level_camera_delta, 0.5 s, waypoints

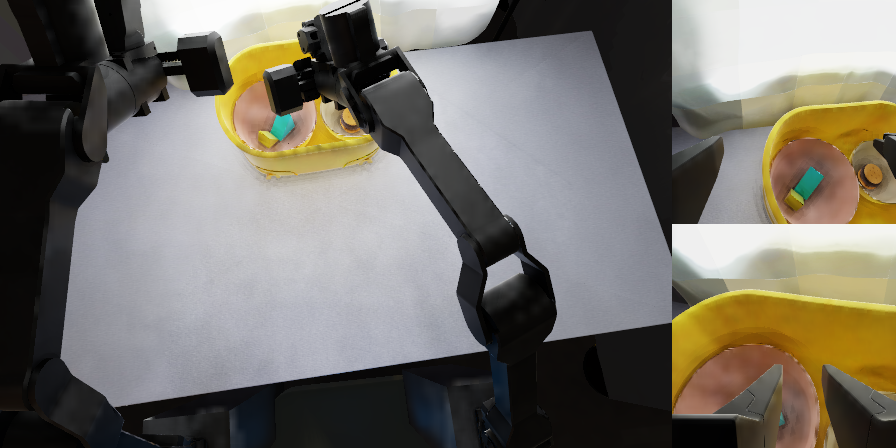R -41 578 411, -45 63 64, 88 18 45, 21. L -197 454 345, 17 60 78, 98 -21 -5, 85. Camera 757, 0 96 27, 100 0 0

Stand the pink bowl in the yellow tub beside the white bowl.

R541421428489507487565 L500500500500500500501
